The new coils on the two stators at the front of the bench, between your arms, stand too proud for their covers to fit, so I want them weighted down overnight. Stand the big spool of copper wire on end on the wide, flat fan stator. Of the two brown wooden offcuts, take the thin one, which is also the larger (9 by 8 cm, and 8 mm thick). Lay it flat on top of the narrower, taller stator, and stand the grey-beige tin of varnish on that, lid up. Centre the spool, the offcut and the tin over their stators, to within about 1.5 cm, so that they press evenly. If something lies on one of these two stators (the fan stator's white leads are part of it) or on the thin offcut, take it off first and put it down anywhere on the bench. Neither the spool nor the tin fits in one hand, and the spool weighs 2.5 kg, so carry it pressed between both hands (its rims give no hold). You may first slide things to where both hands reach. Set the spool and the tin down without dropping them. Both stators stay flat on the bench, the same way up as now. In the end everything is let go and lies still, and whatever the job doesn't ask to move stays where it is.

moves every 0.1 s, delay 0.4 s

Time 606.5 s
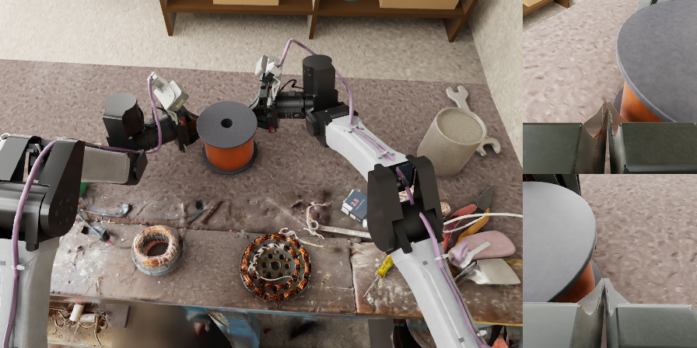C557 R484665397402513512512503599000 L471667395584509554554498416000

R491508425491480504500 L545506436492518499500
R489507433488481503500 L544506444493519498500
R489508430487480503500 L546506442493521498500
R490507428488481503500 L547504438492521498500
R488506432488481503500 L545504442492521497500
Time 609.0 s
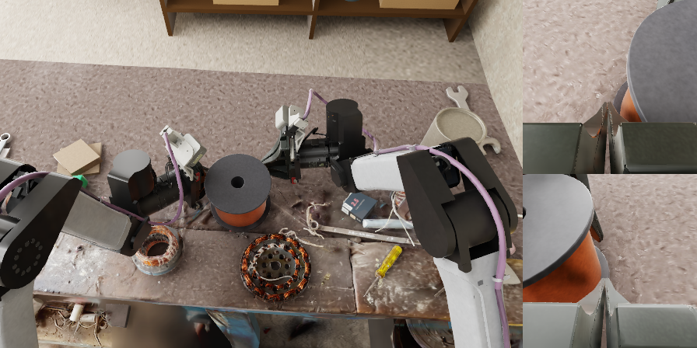C557 R493666363401513501502504600000 L477668361574520564565498424000

R484498456492483503500 L542496458495524494500
R484498456492483503500 L542496458495524494500
R484497457492483503500 L542496458495524494500
R489499468494487503500 L531498468496518496500
R494501480497492502500 L519500478497512498500
R496502482496493501500 L517501480498511498500
R500504492498497501500 L506502490499505499500
R506506504501501500500 L494505500500499501500
R507507506501502499500 L492505502500498501500
R517502514500501500500 L486494507501499501500
R528497522499501500500 L481482512502500500500
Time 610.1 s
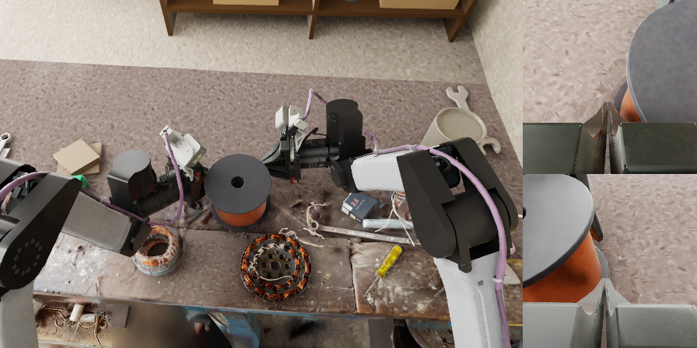C557 R493666363401513502502504600000 L477668361574520564565498424000

R528496522 L482479512
R531489518 L482476504503502500500
R529484510503499501500 L483478495501503500500
R528476507504498501500 L480477488501503500500
R529461510509499502500 L477481483499503501500
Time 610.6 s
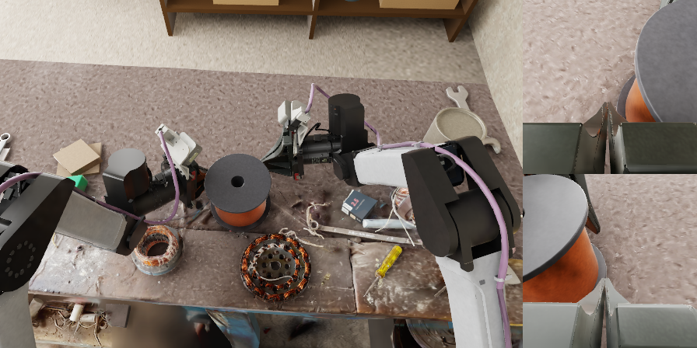C557 R496664365401514501502507600000 L474667362573521565567497426000

R529467502512498504540 L482490485498506499500
R528482491512496506540 L487495489499509497500
R515499476509493506540 L488501489497514495500
R504511465506492506540 L487502486496518493500
R497510466506492506540 L490504483495521491540
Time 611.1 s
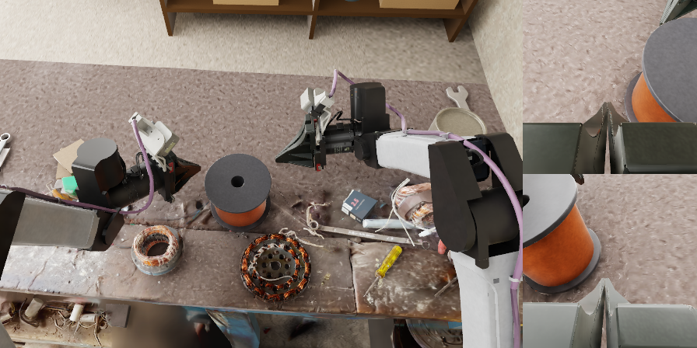C557 R506660367401515501503512599007 L467657359573521565567497425000

R494504468504493505523 L494506481494524490540
R492500472501493504506 L507505479495525490540
R494500476500494503500 L515501479496525490540
R498500483499496502500 L514500484497520492540
R498501485499497502500 L512506488496518493523
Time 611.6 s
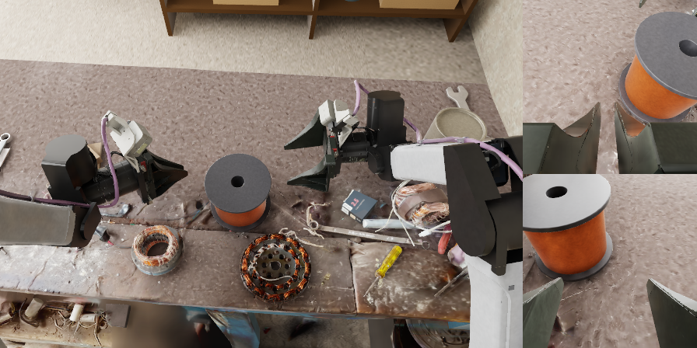C557 R510659360400507496496496600084 L461656355583516553555490417025

R497501487500498502500 L512510492495518493506
R497503486497498502500 L512513493494517494500
R496505487495498501500 L511513493493515495500
R496508489492498500500 L510511493494514495500
R498513490492499499500 L506509496495510496500
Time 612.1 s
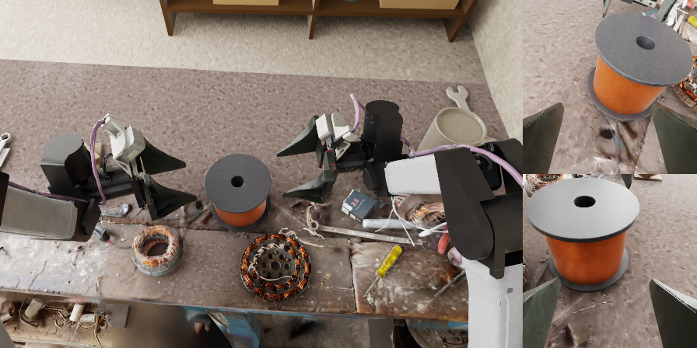C557 R507658355400503491490488599087 L465655350594507532533486407085

R499514490493499499500 L505510493493507498500
R499515489494499499500 L505509492494505499500
R499514487495499499500 L506509492496504500500
R499514487496500499500 L505509492497503500500
R500512490497500499500 L503510493497503500500
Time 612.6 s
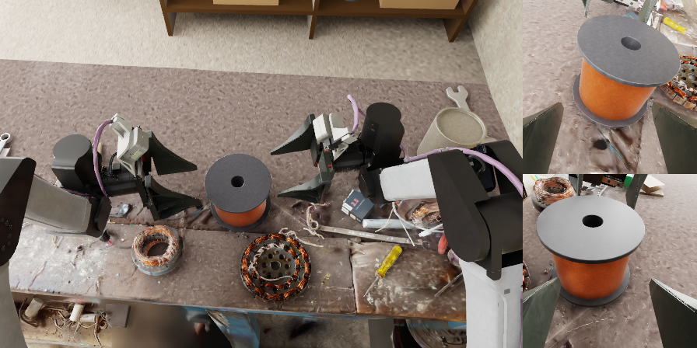C557 R504654353401501488488485598087 L468656349598502519519484403086

R501509495 L501509495497502500500
R502507497 L500508496497502500500
R503507497 L500509496497502500500
R502507497 L500509496497502500500
R502507497 L500508497497502500500
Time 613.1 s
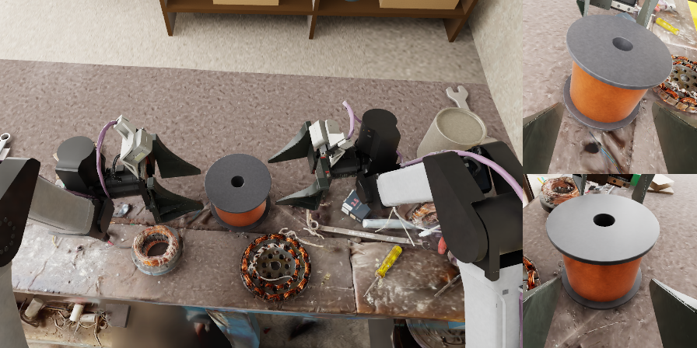C557 R503656350401501486486489598087 L470657347599501516516481403086

R502506498 L500508497497501500500
R502504499 L500505499
R502503500 L500503500
R501502501
R501501501
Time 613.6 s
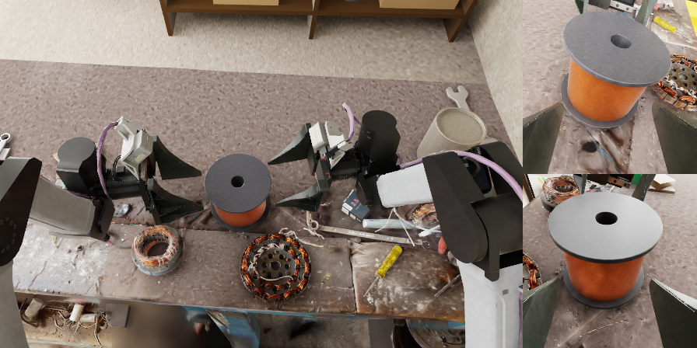C557 R503657349401501486486489598087 L470658346599501515515480403086

R501501501
R501501501
hold
hold
R497503501 L505501501
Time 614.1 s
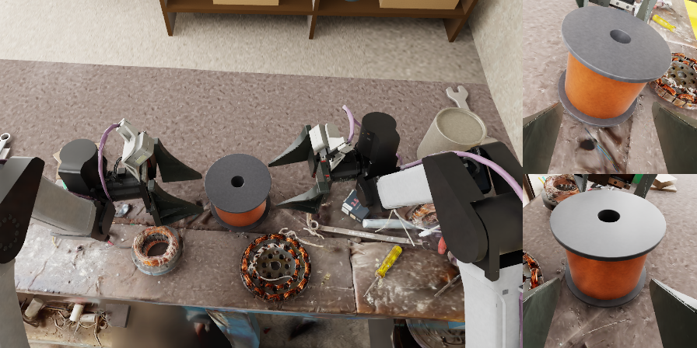C557 R504658348401501486486489598087 L470659346599502515515478404086

R493504500 L510503501
R491506500 L513504501
R489506498 L512502503
R488507497 L509499505
R488507497 L508498506501497501500
R490508498497500499500 L506498507501497501500
R491506498497500499500 L506495506502497501500
R492504498 L507491506503498500500
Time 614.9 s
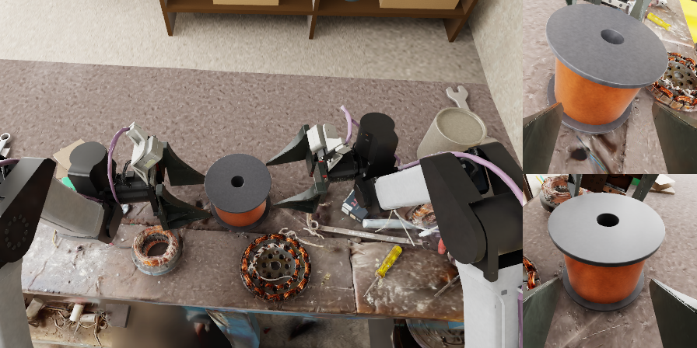C557 R502657348401501486486487598087 L473660344599502512512477403086

R494503499 L506490505503499500500
R495503499 L506490504503499500500
R496502500 L506490504504499500500
R496502500 L506490504504499500500
R496502500 L506490504503499500500
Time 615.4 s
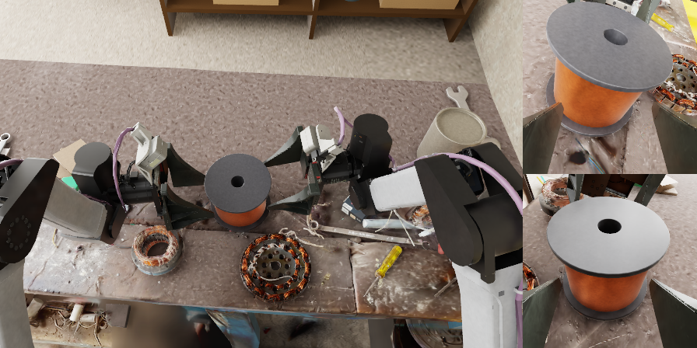C557 R500657348401502486486488598087 L475661344599503514514476404086

R496502500 L505490504503499500500
R496502500 L505490504503500500500
R497502500 L503490502503501500500
R498502500 L502491502504501500500
R498501499 L502492502504501499500
